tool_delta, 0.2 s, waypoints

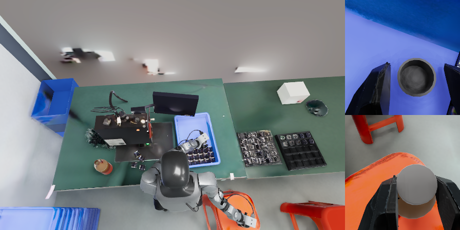R 460 1296 -69, 71 64 -28, -37 0 -93, 32. L 212 1184 417, 66 65 37, 49 -1 -87, 49. Camera 1204, -1 88 47, 100 1 0

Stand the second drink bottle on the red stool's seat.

R498500500500500500520 L498497501500499500459
